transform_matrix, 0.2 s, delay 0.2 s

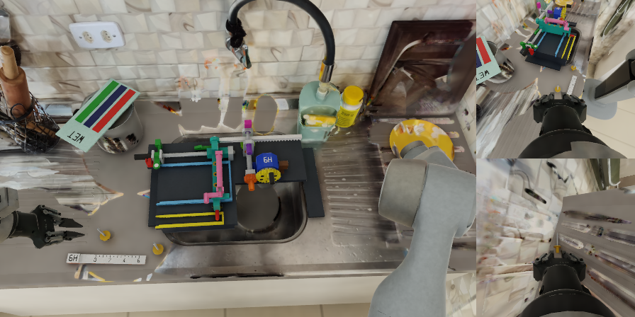R 496 -706 24, 2 -72 -69, -28 66 -70, 22. L 412 303 101, 17 -47 -87, -94 -34 0, 22. Camera 126 -62 952, 48 -2 -88, -4 -100 0
right matrix: -0.960 -0.279 0.020 0.496 -0.206 0.659 -0.723 -0.706 0.189 -0.698 -0.691 0.024; gripper: 0.022
left matrix: 0.296 -0.939 0.175 0.412 -0.816 -0.343 -0.465 0.303 0.497 -0.005 -0.868 0.101; gripper: 0.022

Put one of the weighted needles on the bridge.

right matrix: -0.961 -0.276 0.019 0.496 -0.204 0.660 -0.723 -0.712 0.187 -0.699 -0.690 0.020
left gripper: 0.021
